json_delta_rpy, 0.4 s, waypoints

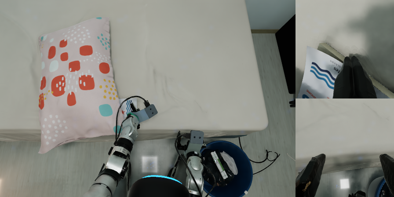R 279 -144 73, 80 7 -60, 4 -100 -5, 77. L 367 104 20, 58 -5 -82, -70 -56 -46, 0. Camera 161 22 915, 29 5 -96, 14 -99 0

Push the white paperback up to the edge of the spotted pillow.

{"right": {"position": {"x": -0.1, "y": 0.0, "z": 0.1}, "rotation": {"roll": 0.0, "pitch": -0.1, "yaw": 0.0}, "grip": 0.99}, "left": {"position": {"x": -9.9, "y": 35.7, "z": -9.4}, "rotation": {"roll": 1.3, "pitch": 1.8, "yaw": 6.5}}}
